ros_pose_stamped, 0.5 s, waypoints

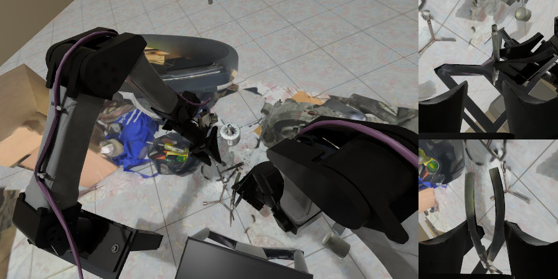R 234 21 178, 36 53 -77, -27 -73 -63, 50. L 300 127 232, -10 -69 -72, 12 -72 68, 48. Camera 83 -15 821, 43 27 -86, 29 -94 -15
right_pose: {position: {x: 0.2344, y: 0.0212, z: 0.1775}, orientation: {x: -0.921, y: 0.190, z: -0.128, w: 0.315}}
right_gripper: {position: 0.0496}
left_pose: {position: {x: 0.3000, y: 0.1274, z: 0.2315}, orientation: {x: 0.926, y: 0.038, z: -0.071, w: 0.370}}
left_gripper: {position: 0.0478}

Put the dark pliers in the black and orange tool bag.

right_pose: {position: {x: 0.2407, y: 0.0418, z: 0.1996}, orientation: {x: -0.910, y: 0.182, z: -0.125, w: 0.352}}
right_gripper: {position: 0.0065}
left_pose: {position: {x: 0.2865, y: 0.1002, z: 0.2245}, orientation: {x: 0.911, y: 0.089, z: -0.107, w: 0.389}}
left_gripper: {position: 0.0481}
